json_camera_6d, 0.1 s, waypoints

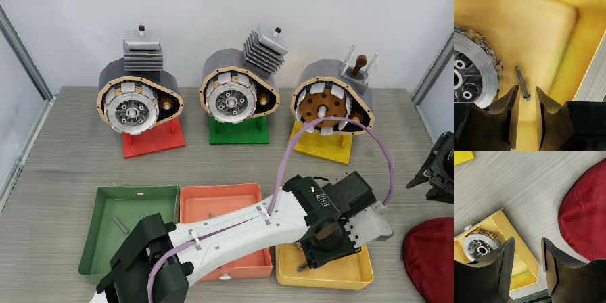R 383 68 624, 12 19 97, 81 55 -21, 31. L 189 219 662, 43 55 72, 18 72 -67, 18. Camera 709, 0 -60 -80
{"right": {"position": [0.383, 0.068, 0.624], "rotation": [0.577, -0.812, 0.089, 0.807, 0.551, -0.211], "gripper": 0.031}, "left": {"position": [0.189, 0.219, 0.662], "rotation": [0.886, -0.416, -0.205, 0.185, 0.721, -0.668], "gripper": 0.018}}

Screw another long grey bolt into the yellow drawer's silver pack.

{"right": {"position": [0.383, 0.068, 0.624], "rotation": [0.582, -0.808, 0.096, 0.804, 0.553, -0.219], "gripper": 0.031}, "left": {"position": [0.185, 0.222, 0.663], "rotation": [0.890, -0.412, -0.193, 0.191, 0.722, -0.665], "gripper": 0.018}}
